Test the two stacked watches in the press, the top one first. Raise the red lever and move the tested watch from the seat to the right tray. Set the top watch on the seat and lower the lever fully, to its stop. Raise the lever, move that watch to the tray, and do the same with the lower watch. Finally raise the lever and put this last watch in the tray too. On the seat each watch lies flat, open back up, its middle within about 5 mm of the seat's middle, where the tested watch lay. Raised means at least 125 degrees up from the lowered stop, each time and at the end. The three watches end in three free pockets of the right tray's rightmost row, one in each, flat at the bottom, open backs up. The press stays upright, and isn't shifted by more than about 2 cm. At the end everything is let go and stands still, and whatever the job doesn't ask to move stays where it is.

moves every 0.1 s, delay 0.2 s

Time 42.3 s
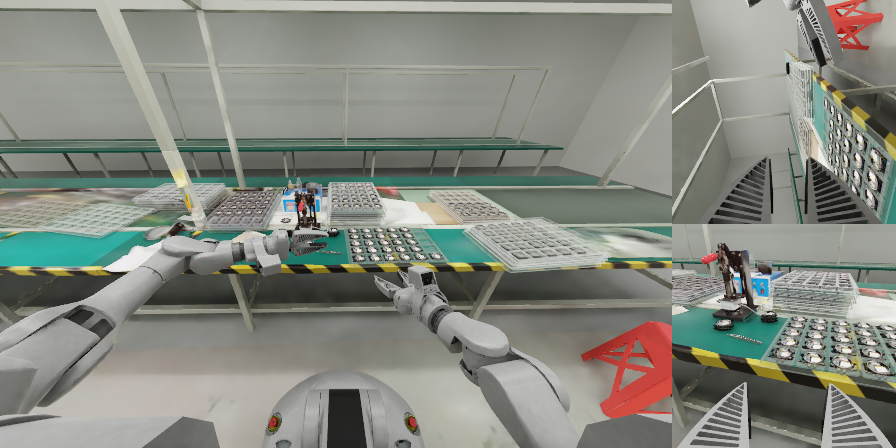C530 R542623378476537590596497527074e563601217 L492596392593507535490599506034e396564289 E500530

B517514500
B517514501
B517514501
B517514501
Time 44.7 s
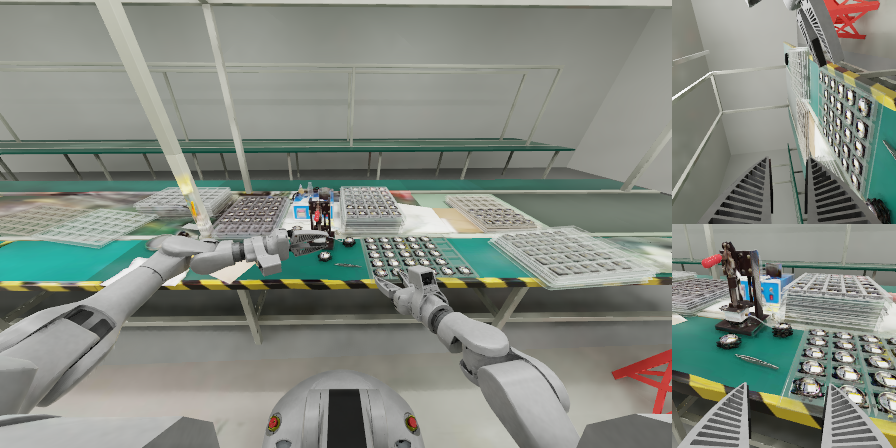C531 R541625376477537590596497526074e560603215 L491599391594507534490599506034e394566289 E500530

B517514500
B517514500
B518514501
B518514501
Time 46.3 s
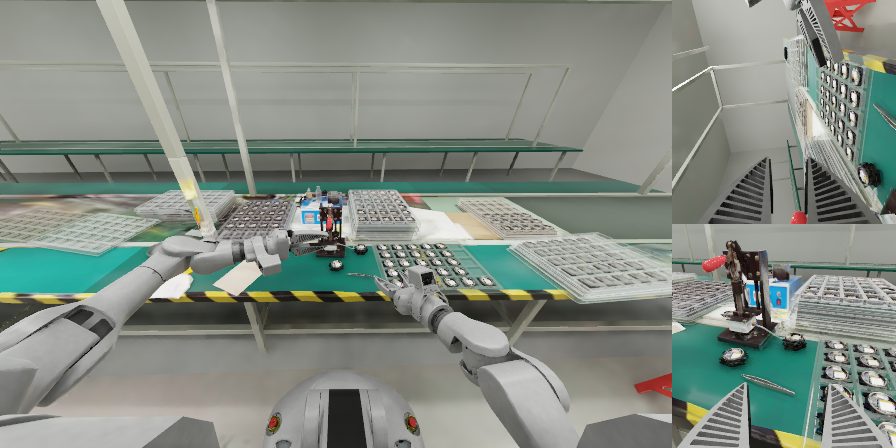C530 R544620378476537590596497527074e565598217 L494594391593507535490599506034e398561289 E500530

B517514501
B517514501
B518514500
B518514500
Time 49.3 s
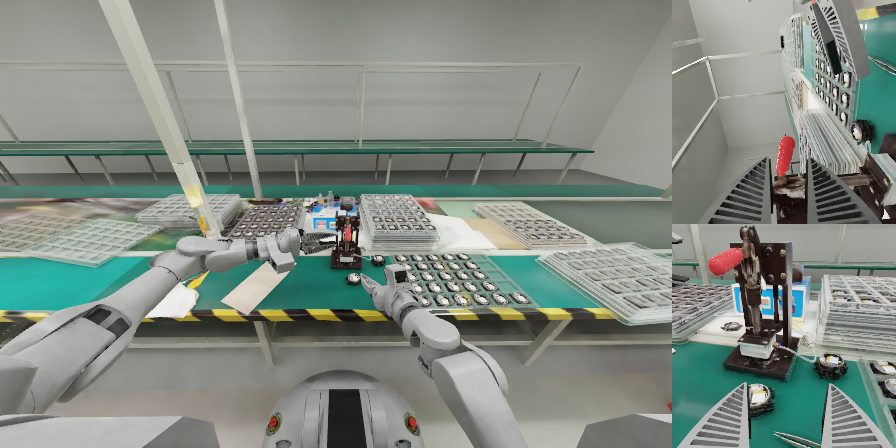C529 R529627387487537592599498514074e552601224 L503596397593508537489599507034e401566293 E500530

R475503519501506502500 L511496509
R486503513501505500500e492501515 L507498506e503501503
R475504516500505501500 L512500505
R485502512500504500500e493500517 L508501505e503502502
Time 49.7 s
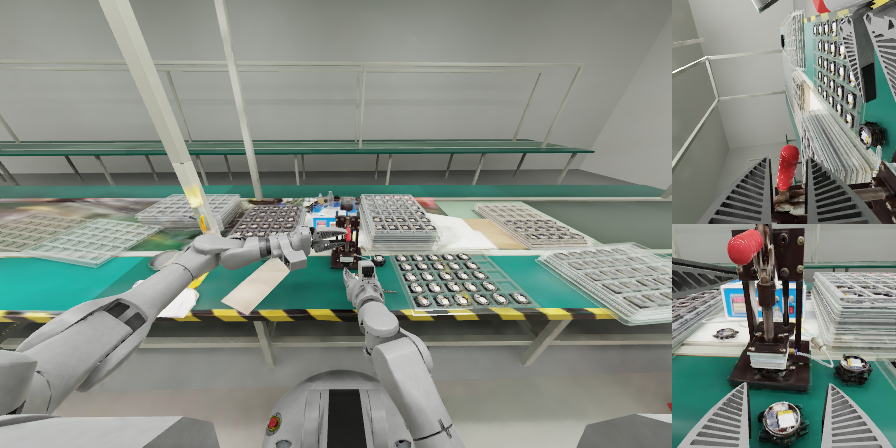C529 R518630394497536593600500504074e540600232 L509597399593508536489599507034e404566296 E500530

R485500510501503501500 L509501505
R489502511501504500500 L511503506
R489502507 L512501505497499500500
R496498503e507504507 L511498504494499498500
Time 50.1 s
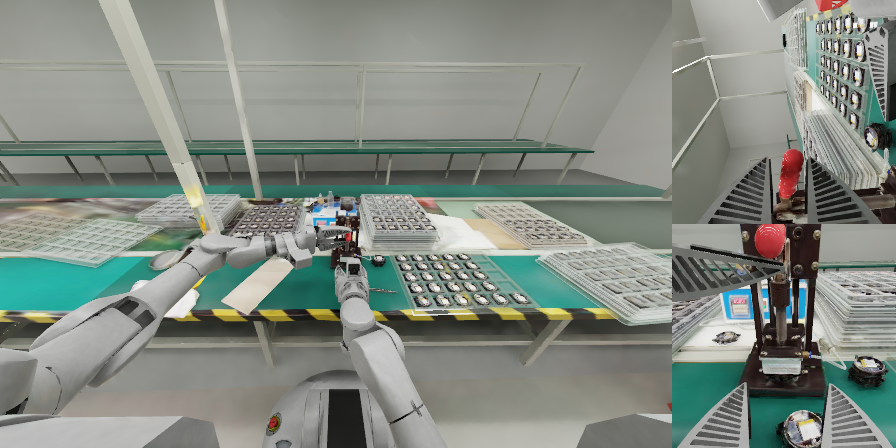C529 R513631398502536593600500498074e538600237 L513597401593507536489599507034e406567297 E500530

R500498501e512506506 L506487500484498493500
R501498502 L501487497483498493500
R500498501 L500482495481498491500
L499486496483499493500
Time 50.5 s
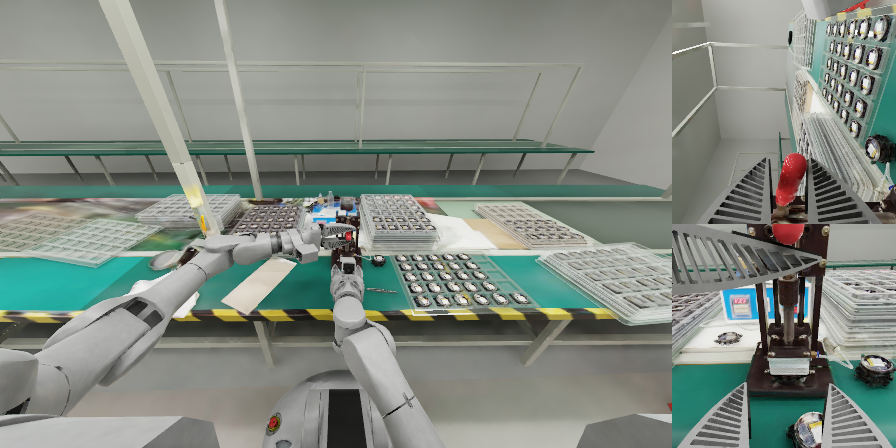C529 R511631399503536593600500497074e538600240 L516594402592508537495599489034e408568298 E500530

L498483499479498491500
Re509504504 L499487500483498493500
Re510504505 L498484501477498491500
L497477505467497487500
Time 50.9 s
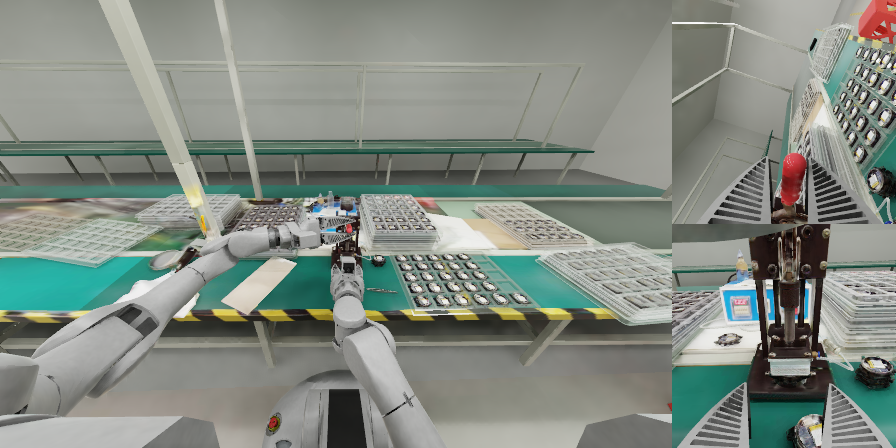C529 R511631399503536593600500497074e539600240 L516588401592508537507593464035e406569295 E500530

L497474509463497486500
L497477515464497486500
L498476520465497486500
L499479526466496486500
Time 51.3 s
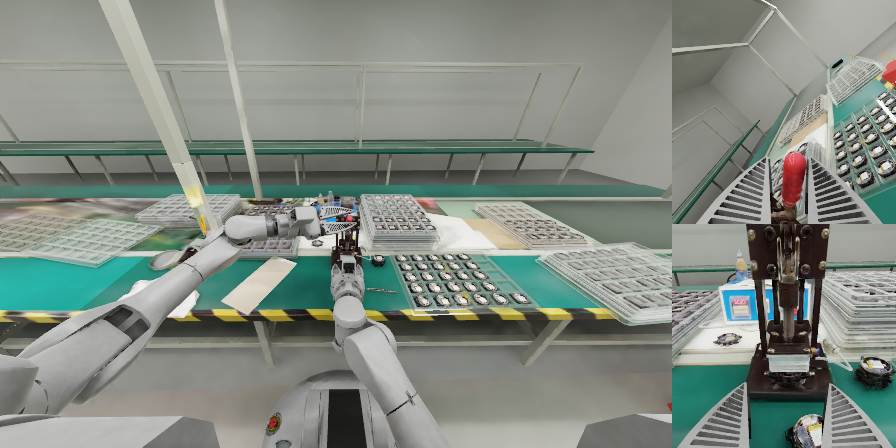C529 R511631399503536593600500497074e540601241 L515579403593508537524564427035e404568294 E500530

L500483529467496487500
Re506502503 L501489530467497487500
Re507502503 L501493532468497487500
L500499533468496488500
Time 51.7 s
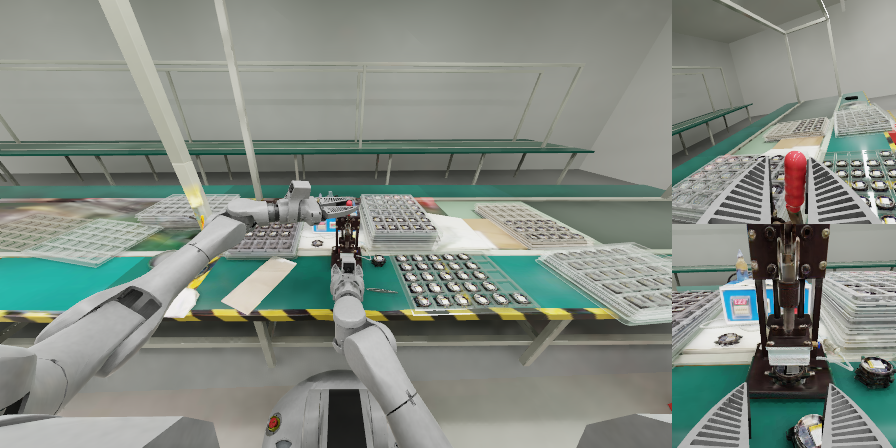C529 R511631399503536593600500497074e541601241 L515572412593508537536515408035e407564300 E500530

L500503532468496488500
L500505525475497490500
L501506518482498493500
L501503509490499496500
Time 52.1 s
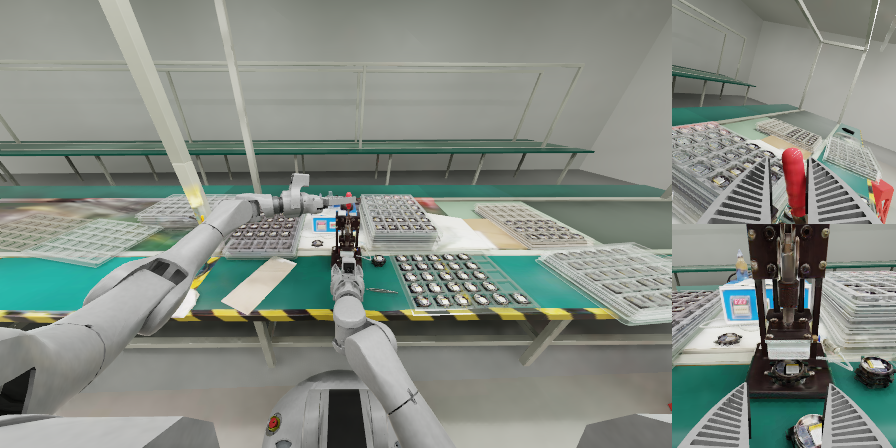C529 R511631399503536593600500497074e542602242 L515573425592508538538463415035e415558310 E500530

L500500503497500499500
hold
hold
hold
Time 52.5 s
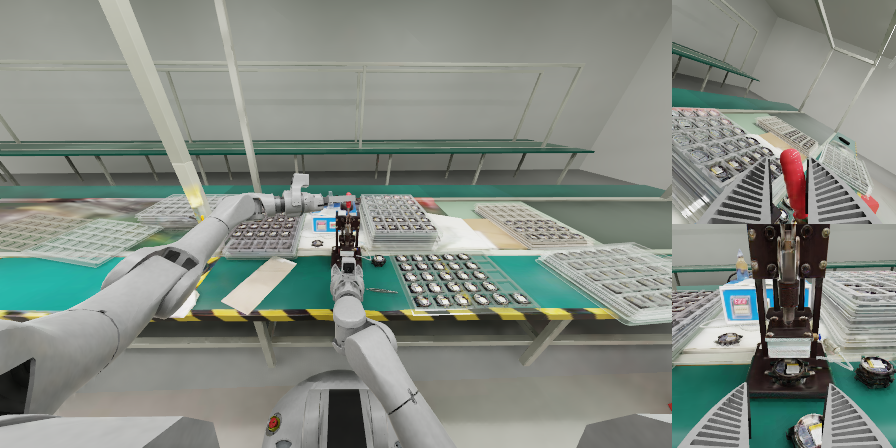C529 R511631399503536593600500497074e542602242 L515574428592508538537455419035e418556313 E500530

hold
R500503508
R501506516
R503511527
R503512534499500500500
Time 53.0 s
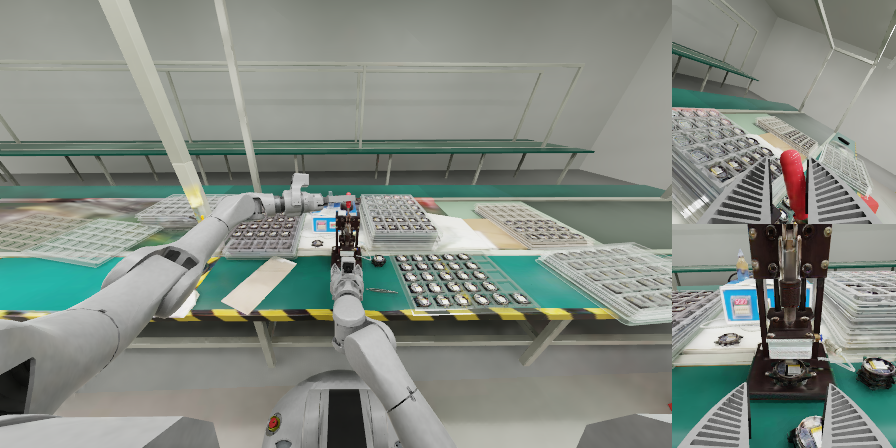C529 R511632402503536593600500497074e542602245 L515574428592508538537455419035e418556313 E500530

R502509530
R502505524
R502505518
R502504515
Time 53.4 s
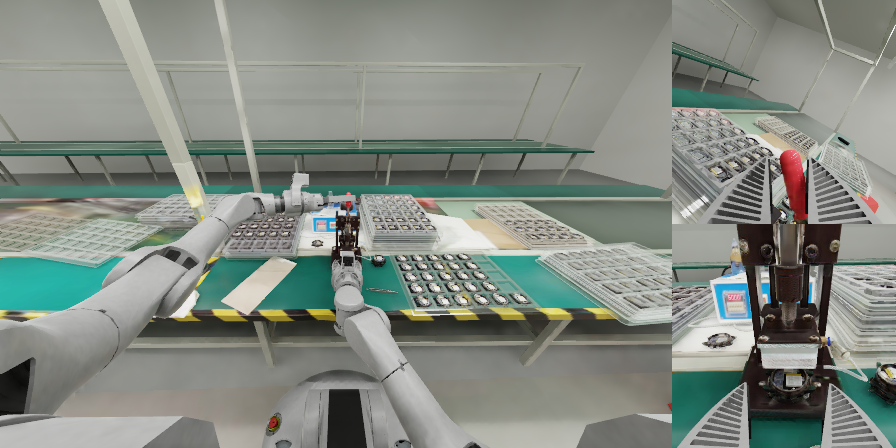C529 R511636413503537593600500497074e541601254 L515574428592508538537455419035e418556313 E500530

R501502509e504500510
R501501503e505501505
R502501501
hold
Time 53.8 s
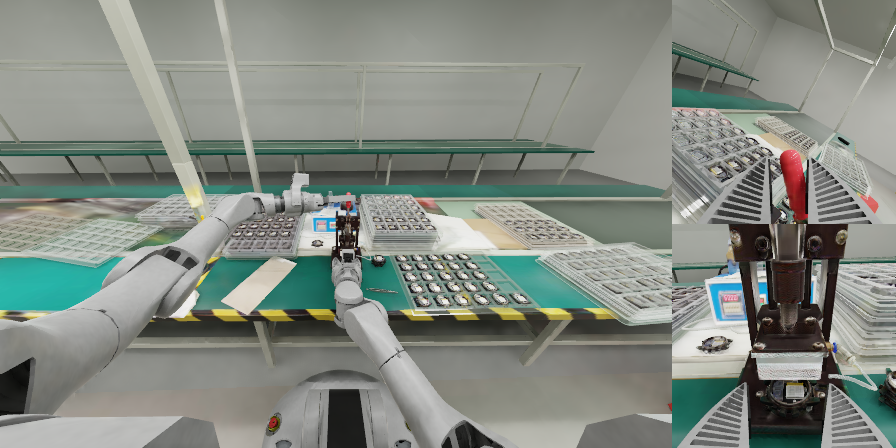C529 R511637417503537593600500497074e541601258 L515574428592508538537455419035e418556313 E500530

hold
hold
hold
R500501500500500500471
R500501499500500500471
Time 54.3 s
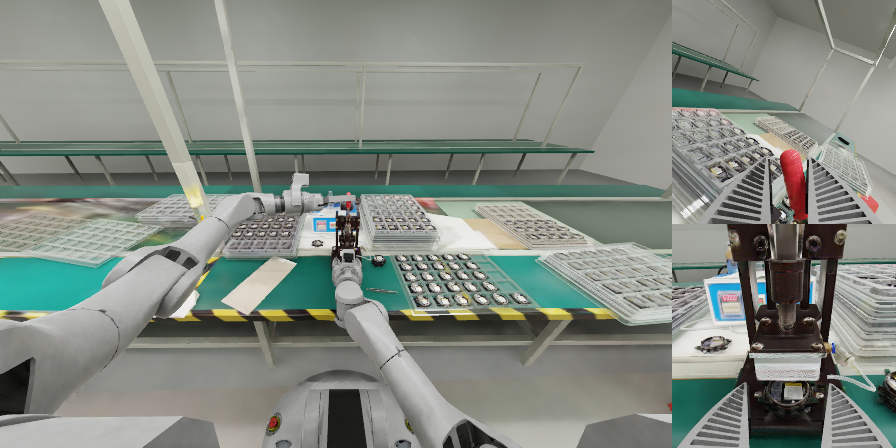C529 R512637417503537593600500497074e541601259 L515574428592508538537455419035e418556313 E500530

R500501499500500500490
R500500500500500500492
R500500500500500500492
R500501499500500500492
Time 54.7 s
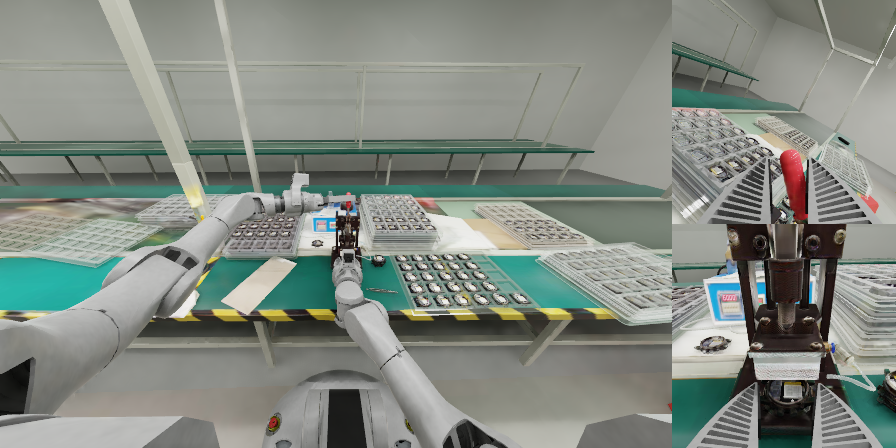C529 R512637417503536593600500497053e542601258 L515574428592508538537455419035e418556313 E500530

R500499499
R500497499
R500494490
R499492480
R501492468
R504491459
R516494463
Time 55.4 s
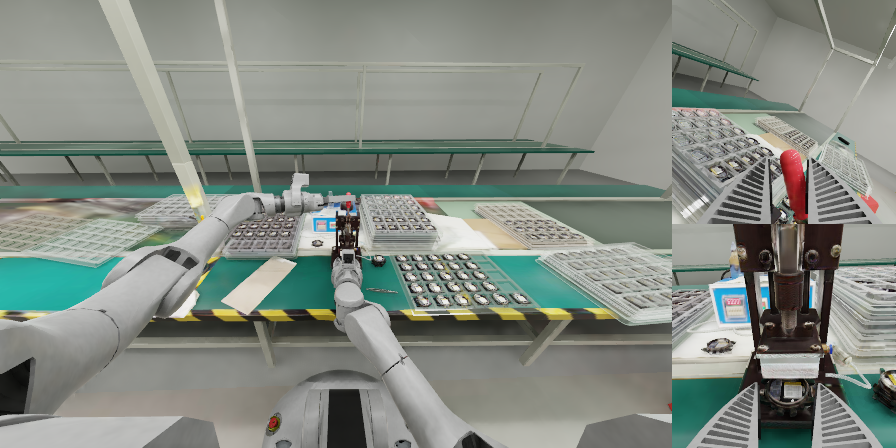C529 R511634412502536593600501497053e543602254 L515574428592508538537455419035e418556313 E500530

R527498471499500499490
R542501479498500499490
R551503483
R562502485499499499490
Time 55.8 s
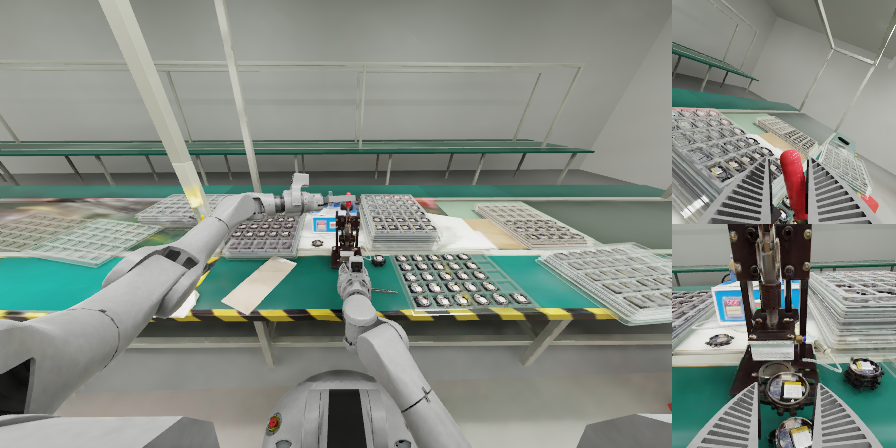C529 R518631399502536593600500497053e549603241 L515574428592508538537455419035e418556313 E500530

R568503485
R571503487498499498490
R569503489498498498490
R569502490
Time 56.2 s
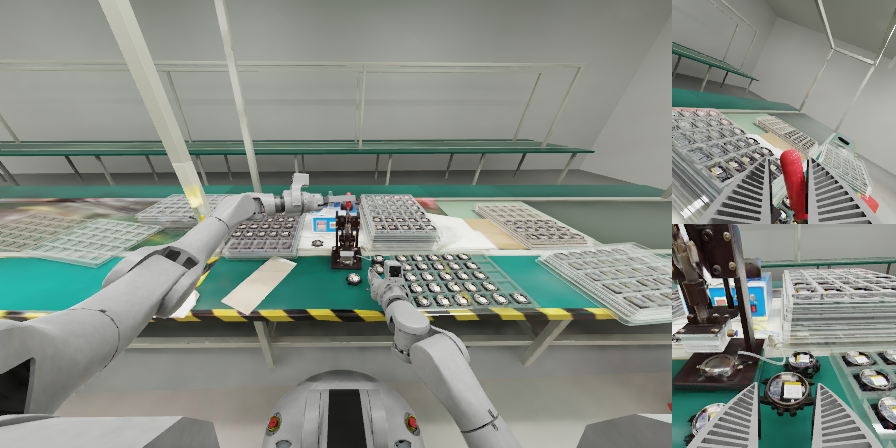C529 R544631394502538593600501498053e562604233 L515574428592508538537455419035e418556313 E500530

R569503490498499499490
R569501491
R569502491499499499490
R569504491499498499490
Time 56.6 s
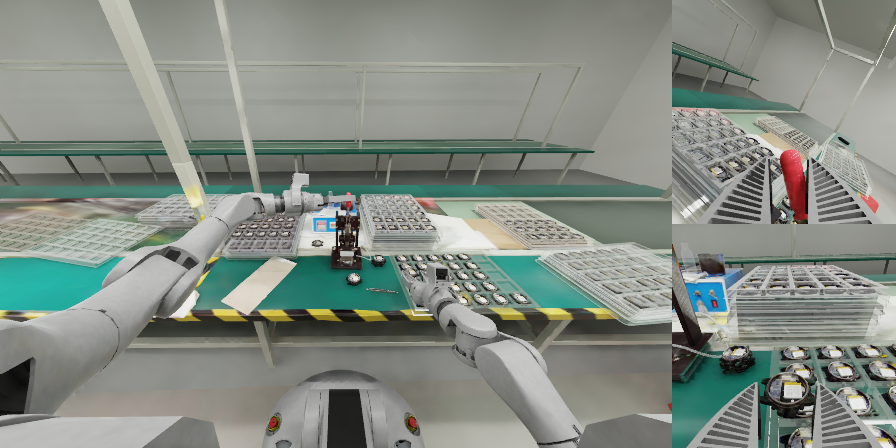C529 R574631391500539592600500500053e577602229 L515574428592508538537455419035e418556313 E500530

R570504491
R571503492498499499490
R571503492
R571502493e522492508
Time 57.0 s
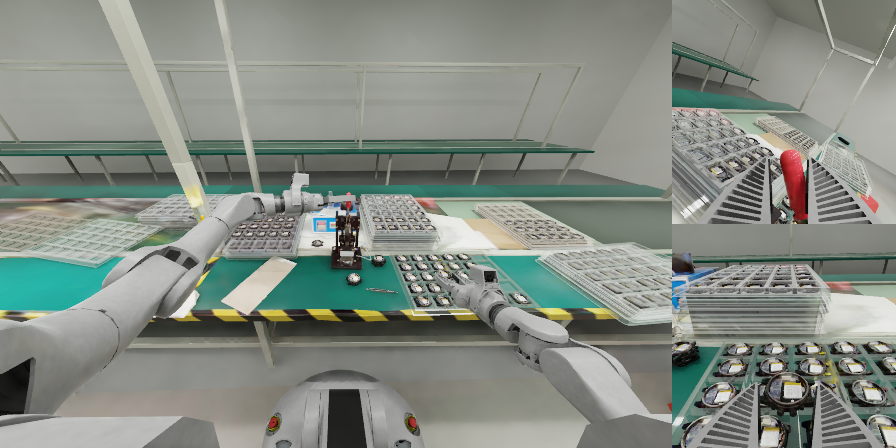C529 R602632388498540592600500502053e589598227 L515574428592508538537455419035e418556313 E500530

R571503493498500500490e522492511
R573503495
R573502497500499499490
R567504500
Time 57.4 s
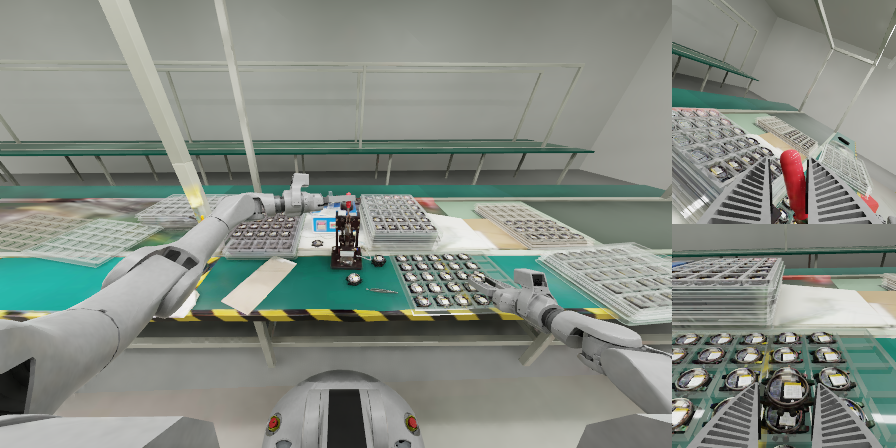C529 R635634385497543590600500503053e600594231 L515574428592508538537455419035e418556313 E500530

R563505503
R547503504
R533500504
R515500503
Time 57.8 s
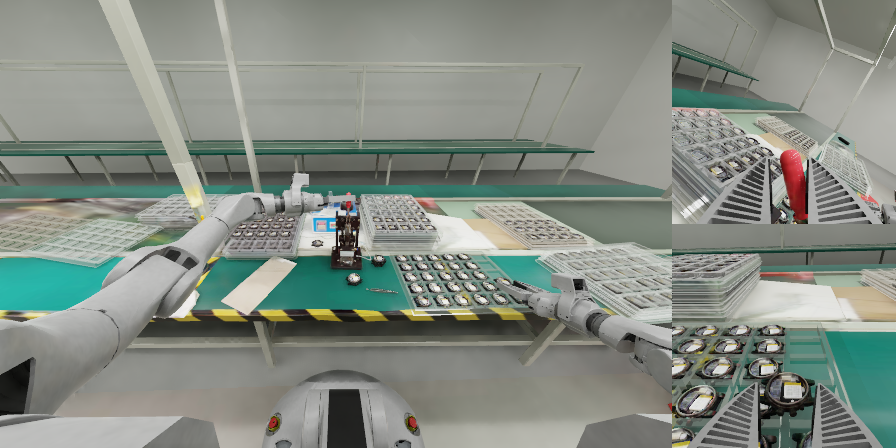C529 R656637385497543590600500504053e607591239 L515574428592508538537455419035e418556313 E500530

R506498502
hold
hold
hold
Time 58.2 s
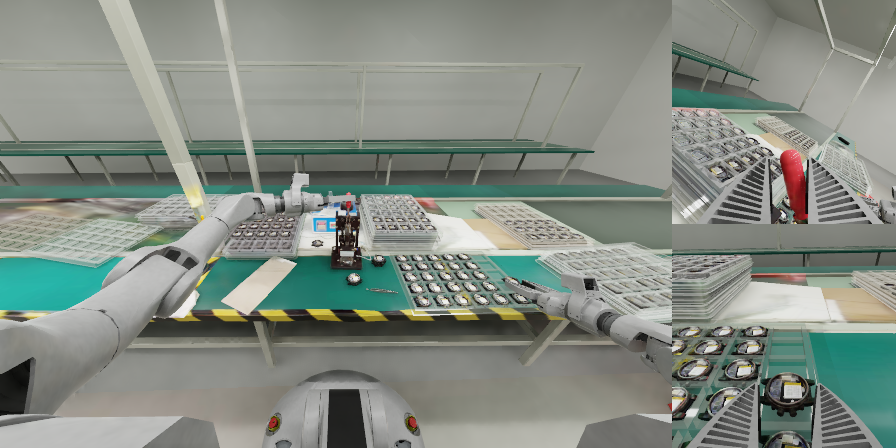C529 R662637385497542591600499503053e609590243 L515574428592508538537455419035e418556313 E500530

R500504504499499500490
R499509508499497500490
R500508507
R502505504
R501505501
R500505500
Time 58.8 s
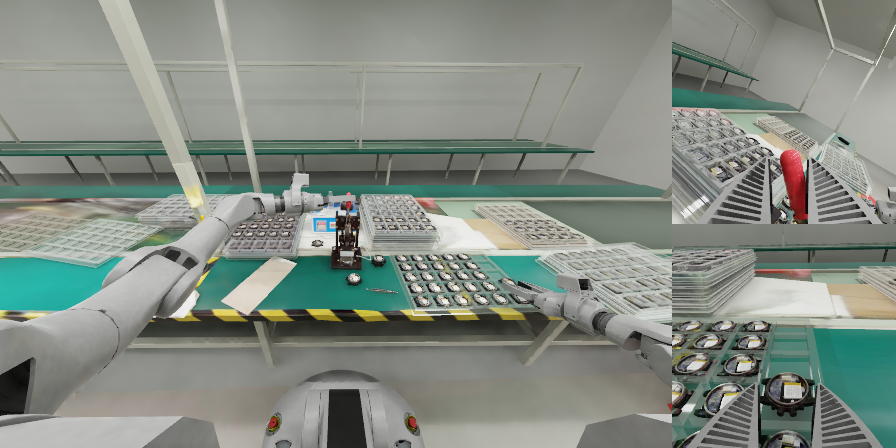C529 R661640388495543590600499506053e609590247 L515574428592508538537455419035e418556313 E500530

R500503500
hold
hold
hold
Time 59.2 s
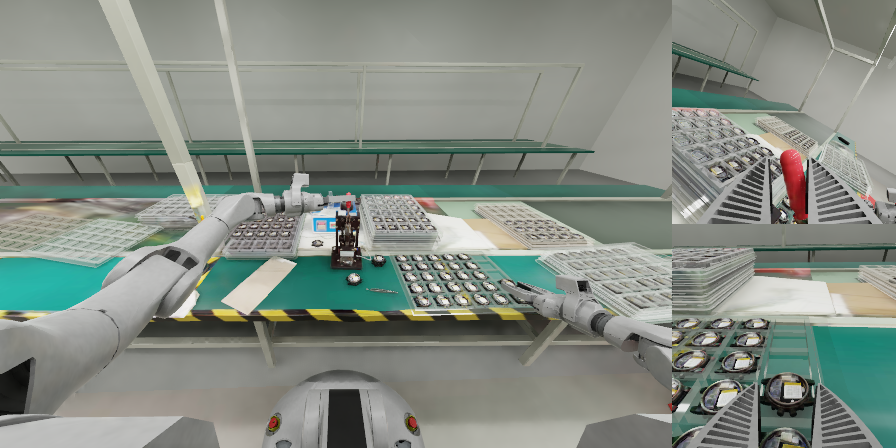C529 R662641388495543590600499506053e609590248 L515574428592508538537455419035e418556313 E500530

R499501500500500500522
R499500500500500500522
R500500500500500500515
hold
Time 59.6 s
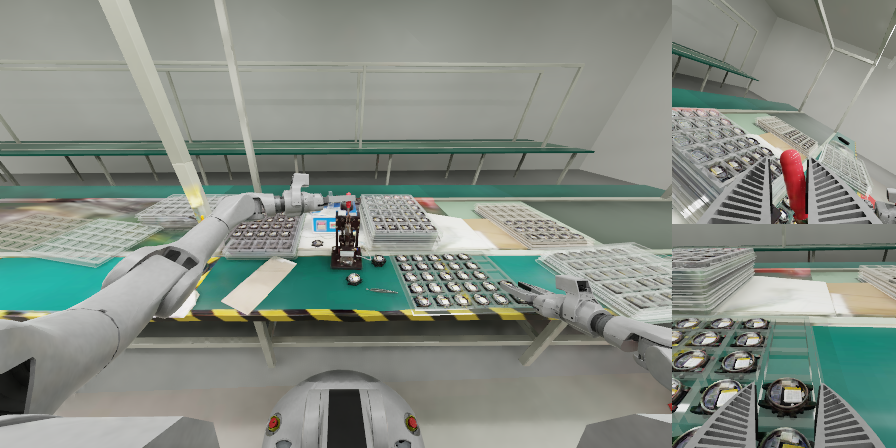C529 R662641388495543590600499506065e609590248 L515574428592508538537455419035e418556313 E500530

hold
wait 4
R499492498
R498483496
R489480490
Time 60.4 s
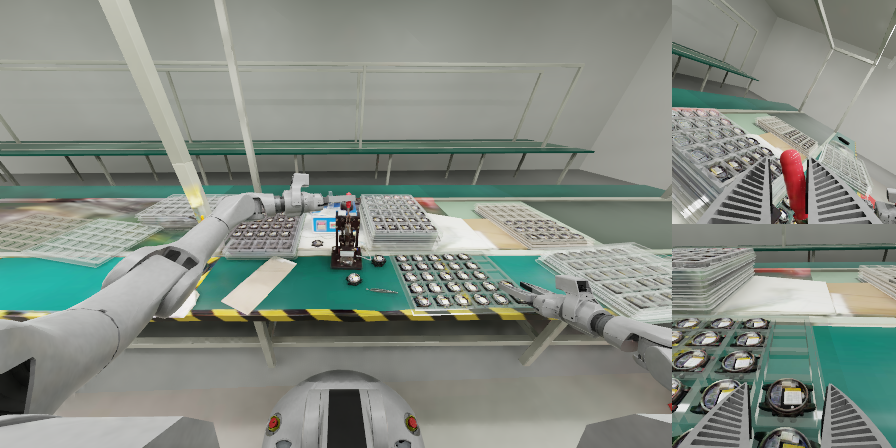C529 R661640388495543590600499506073e609590246 L515574428592508538537455419035e418556313 E500530

R480481486
R462484483
R450485482
R438492486499498501500
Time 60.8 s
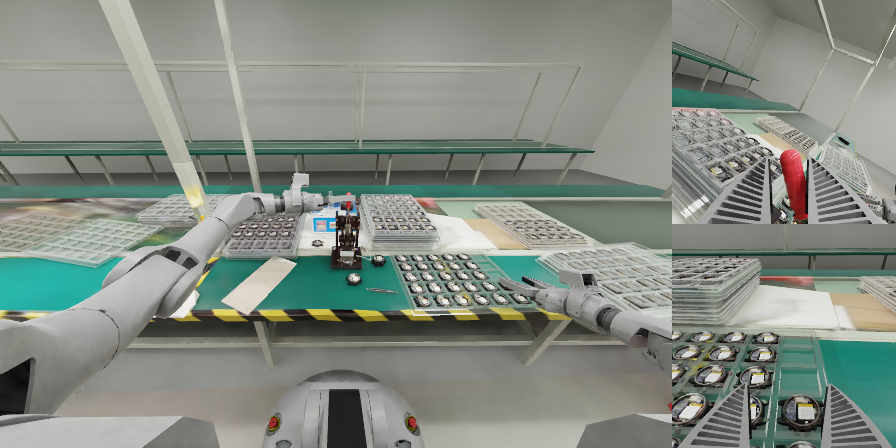C529 R654630384495542591600498506073e608590237 L515574428592508538537455419035e418556313 E500530

R434498491499497501500
R432502496499496501500
R432503498499496501500
R433502499500497501500e477510490
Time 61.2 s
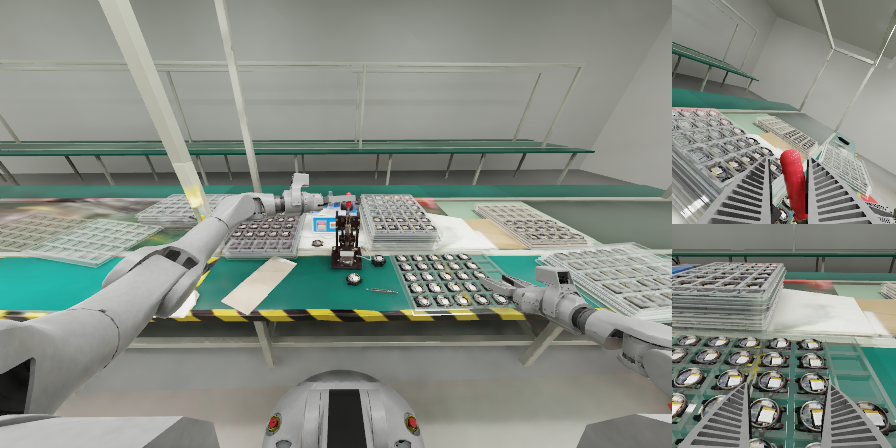C529 R631627381493542590600498509073e602592227 L515574428592508538537455419035e418556313 E500530

R433501499500497501500e476510492
R434500500500497501500
R435499501500497500500
R436499501500497500500
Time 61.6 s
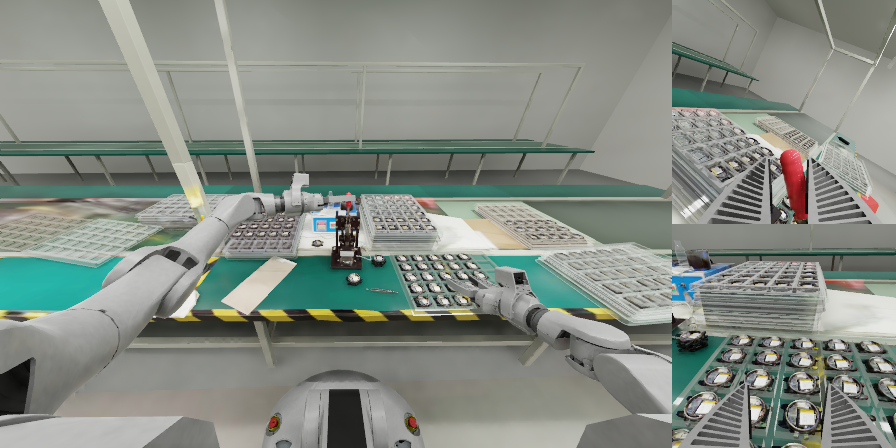C529 R599628381487543590599499515073e593595222 L515574428592508538537455419035e418556313 E500530

R436498502500497500500
R436498502500497500500
R436497503
R437497503500498500500
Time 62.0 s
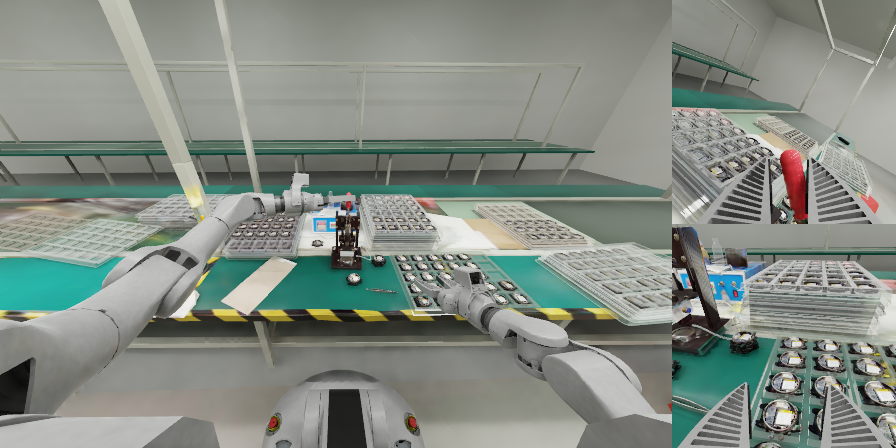C529 R575629382484543589598499519073e587598222 L515574428592508538537455419035e418556313 E500530

R437496503500497500500
R438497504500497500500
R437499505501497501500
R445501506e473507512
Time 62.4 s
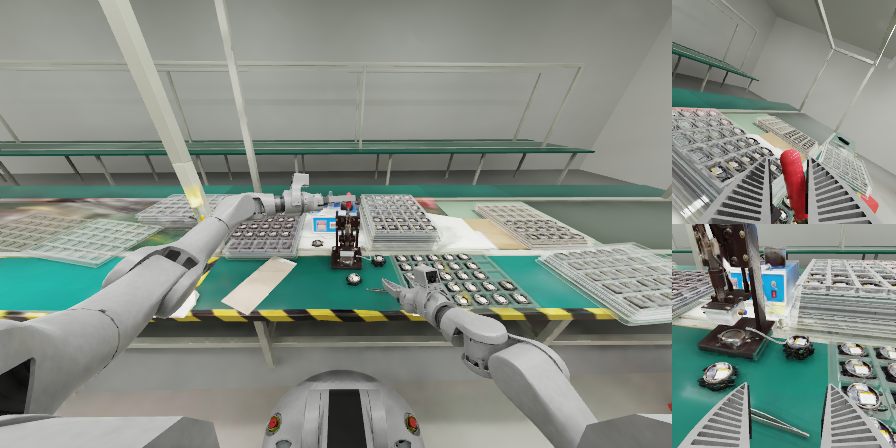C529 R548629382480544588597499523073e579601225 L515574428592508538537455419035e418556313 E500530

R453505506500499500500e474506511
R466505504
R478504503
R491503502
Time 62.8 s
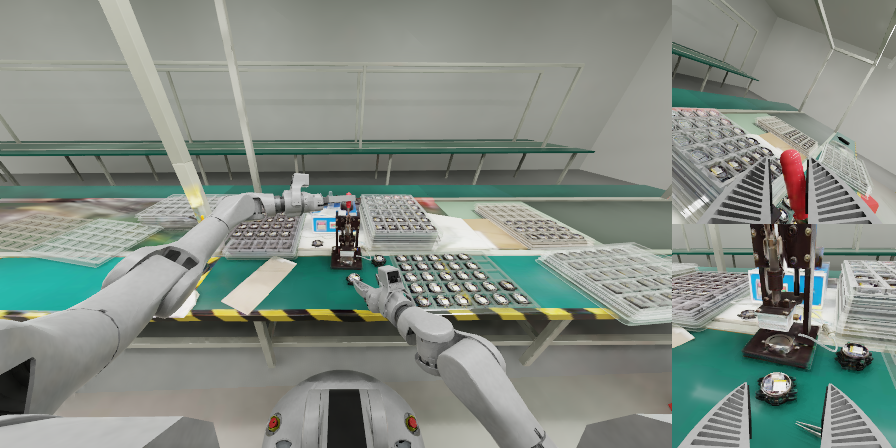C529 R523630383477543587597499526073e570603229 L515574428592508538537455419035e418556313 E500530

R498502501
R502502501
R501502500
hold
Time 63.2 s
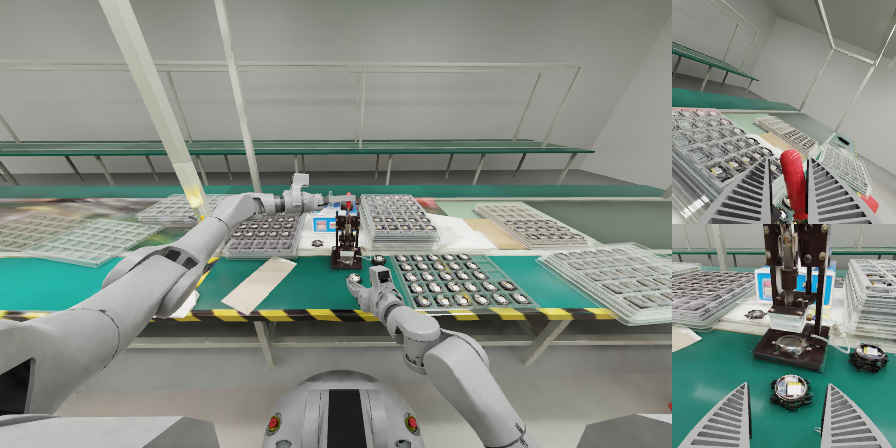C529 R521631384477543587597499526073e568604231 L515574428592508538537455419035e418556313 E500530

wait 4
R499504506500498500494
R498508512500496500494
R499510520501494500500
R498512525501493500500
R500514522501495500500
R500514517501497500500
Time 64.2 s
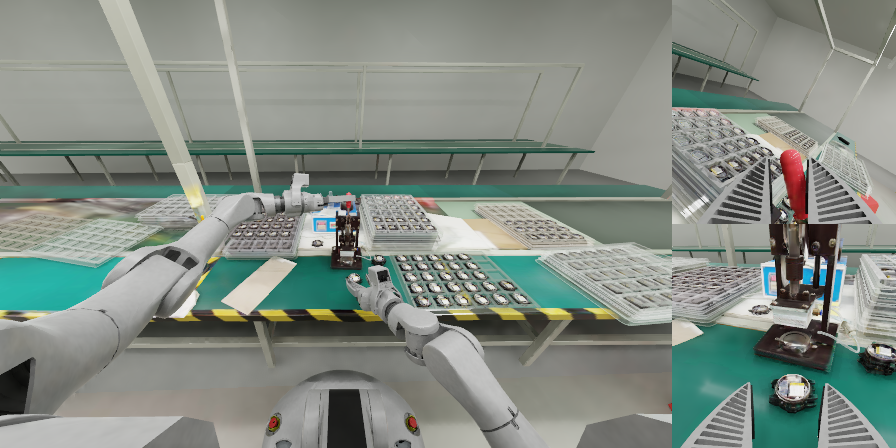C529 R519637390470543585594499534067e570605236 L515574428592508538537455419035e418556313 E500530

R499512509
R498510505
R498505502
hold
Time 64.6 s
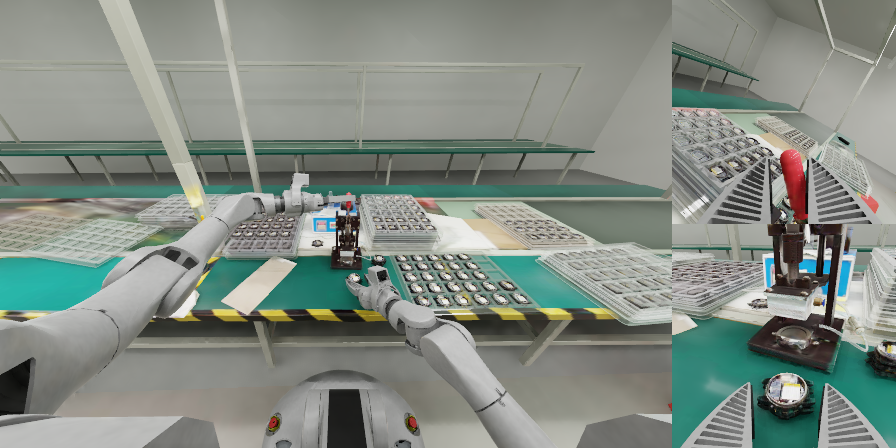C529 R519642394468543585593499536067e572605241 L515574428592508538537455419035e418556313 E500530

R499498500
R499498500
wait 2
R499499501500500500478
R499498501500500500478
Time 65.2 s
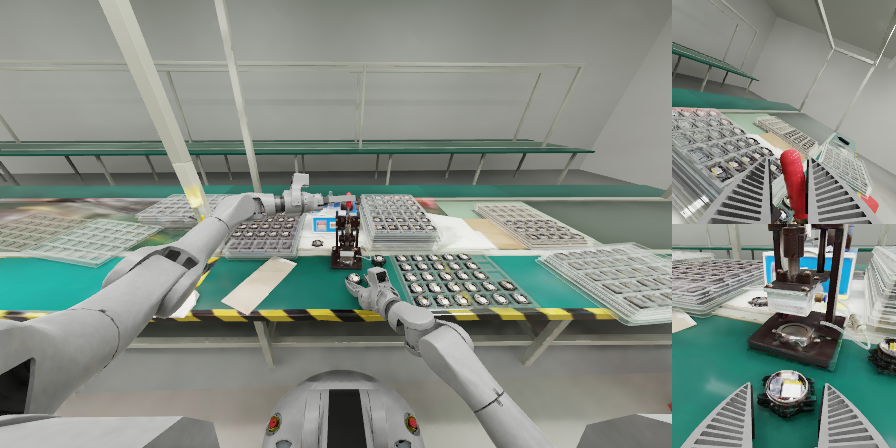C529 R519643395468543585593499536067e572605241 L515574428592508538537455419035e418556313 E500530

R500499501500500500492
R500500500500500500493
R500500500499500500493
hold
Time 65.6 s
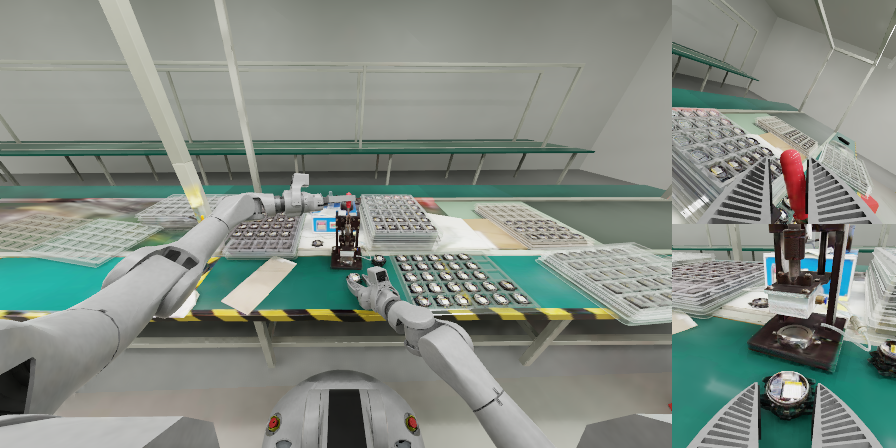C529 R519642395468542585593499536053e572605242 L515574428592508538537455419035e418556313 E500530

R500493500
R500486500
R500477502501502501490
R499472503501504501490
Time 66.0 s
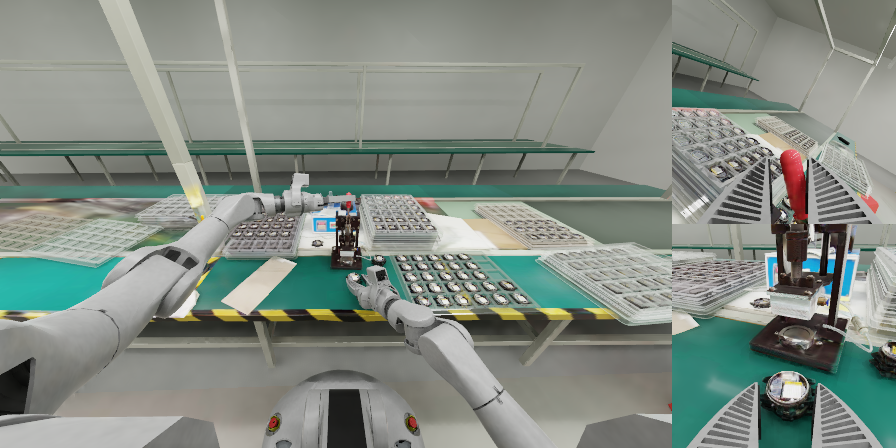C529 R519641395468543584593499536053e571605242 L515574428592508538537455419035e418556313 E500530

R494479504501509501490
R489487506502514501490
R484494508503518501490
R484498510503522502490
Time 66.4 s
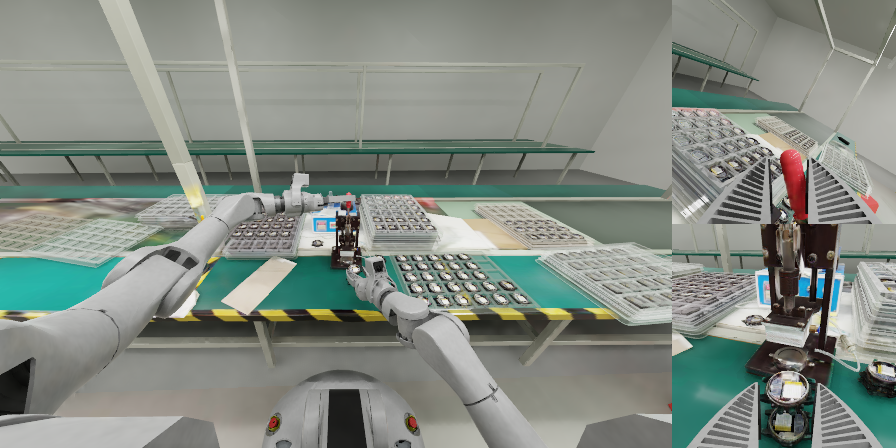C529 R518632396476541588596498527053e565605242 L515574428592508538537455419035e418556313 E500530

R485499508502517502490
R487499506502512502490
R495499504501506501490
R497499502
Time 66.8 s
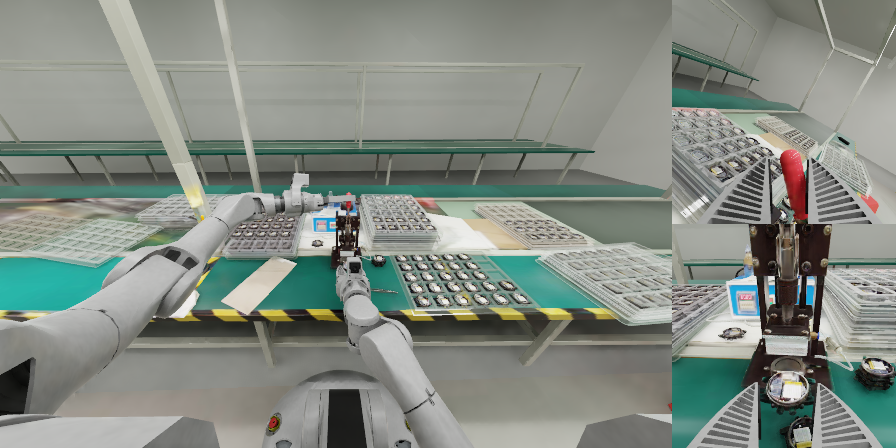C529 R512631399501537593600499499053e546603241 L515574428592508538537455419035e418556313 E500530

R501500501
hold
hold
R501504510
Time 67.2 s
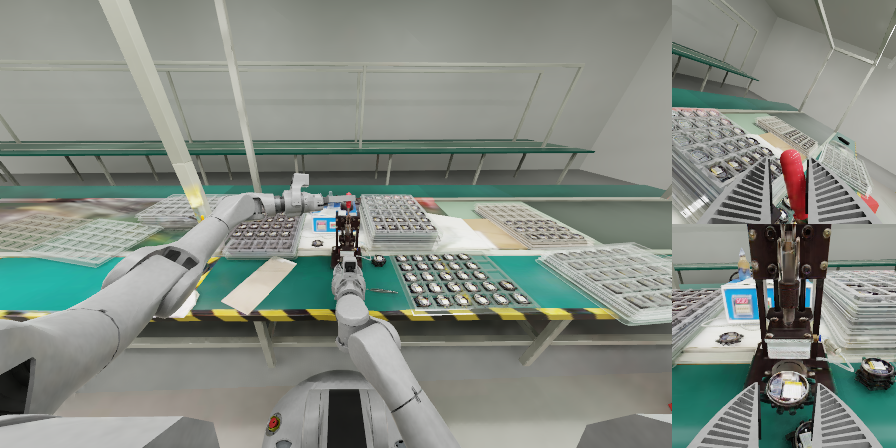C529 R511631400502537593600500498053e543602243 L515574428592508538537455419035e418556313 E500530

R502508520
R501509531
R501509537
R500506533
R500502526
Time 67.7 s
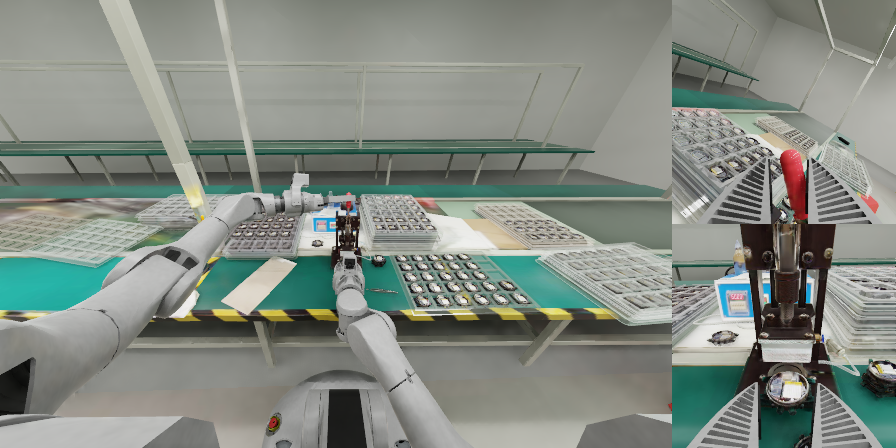C529 R512635408502537593600499498053e542602249 L515574428592508538537455419035e418556313 E500530

R500501514
R500501505
R499503501
R499504501e506501504
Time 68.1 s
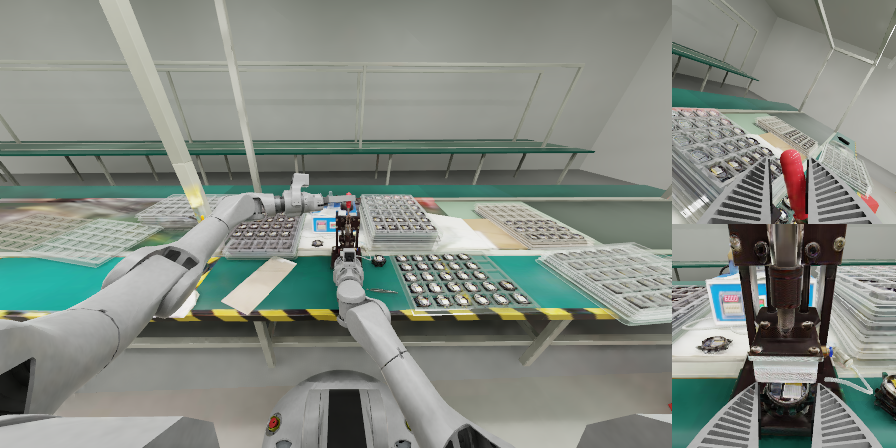C529 R512636417502537593600499498053e541601258 L515574428592508538537455419035e418556313 E500530

R500502501e506502504
hold
hold
hold
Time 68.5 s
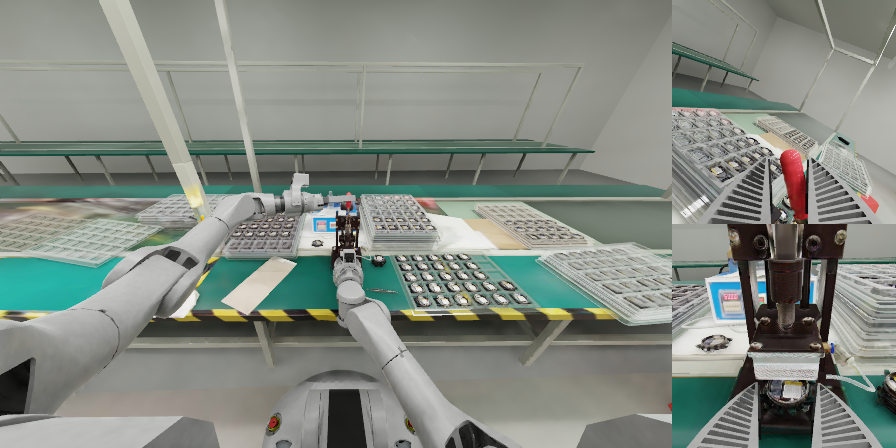C529 R512637417502537593600499498053e542601258 L515574428592508538537455419035e418556313 E500530

hold
R499500500500500500522
R499500500500500500522
R499500499500500500515
hold
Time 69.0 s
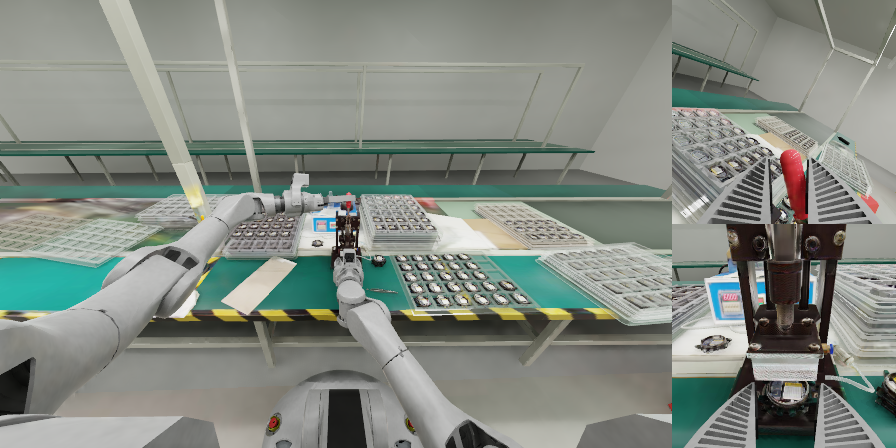C529 R512637417502537593600499498071e542601258 L515574428592508538537455419035e418556313 E500530

hold
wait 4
R500498492
R500495484
R501492469 L500496494510500504500
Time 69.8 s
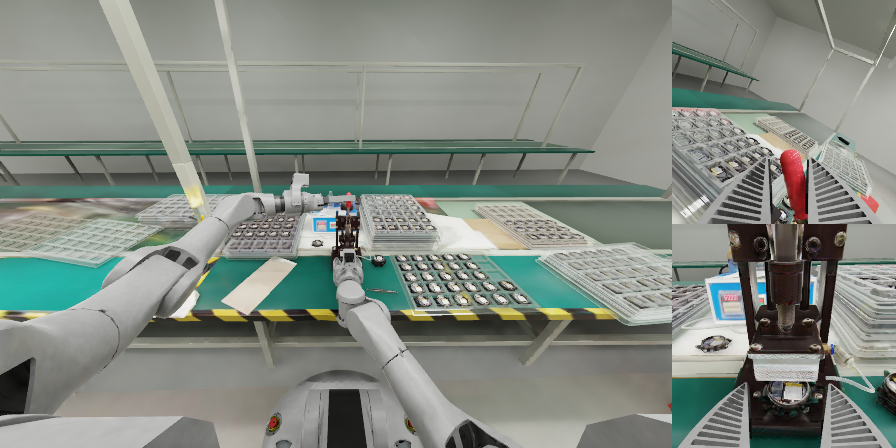C529 R512636416502537593600500498073e542601257 L515574428592508538537455419035e418556313 E500530

R502490459 L500493487520500508500
R509492458 L498495477528501512500
R515494461499498499500 L498497469532503514500
R526497470499495499500 L498503466534504514500
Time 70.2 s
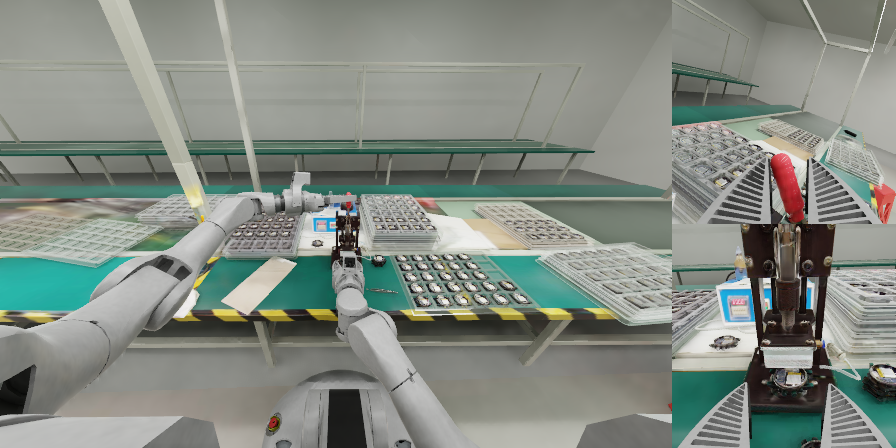C529 R512631402501536593600500498073e547603246 L515571423592508539540480411035e413560308 E500530

R535501479499493499500 L498509466535504514500
R544503486499492498500 L499516468535504515500
R546503489500491498500 L500521469535504515500
R536503492500493498500 L500524473536504515500
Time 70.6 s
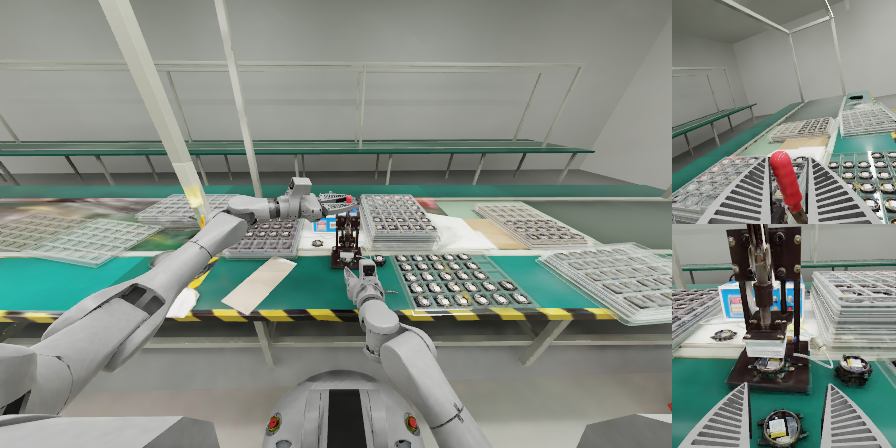C529 R525630394493537593600500507073e558604235 L515573411592508539534536413035e406566298 E500530

R525502494500495498500 L500527476538504516500
R512500497500497499500 L500530482539504516500
R505499499 L500532486539504516500
L501530492537505515500
